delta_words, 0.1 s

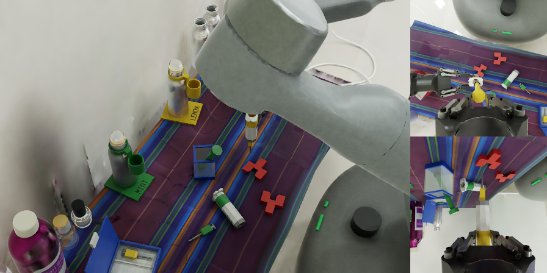R 103 904 764, -21 30 -93, 97 -3 -23, 25. L 90 751 749, 5 100 7, -23 8 -97, 24. Camera 1068, 0 78 62, 100 0 0

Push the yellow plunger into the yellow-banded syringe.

R close 25 L right 3 down 1 away 1 tipaway 0 close 24
